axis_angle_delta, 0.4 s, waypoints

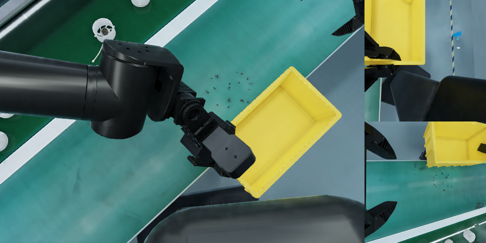R 446 -305 117, -19 36 -91, 89 46 0, 94. L 164 -70 94, -48 -38 -79, -55 83 -6, 4. Camera 161 31 755, 17 -3 -99, -16 -99 0

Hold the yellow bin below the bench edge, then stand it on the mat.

right position: -0.4 0.8 -0.3; rotation: -0.80 -0.47 0.39 1.0
left position: -5.5 -4.3 -1.3; rotation: -0.57 -0.05 -0.82 0.7; gripper: 0.0
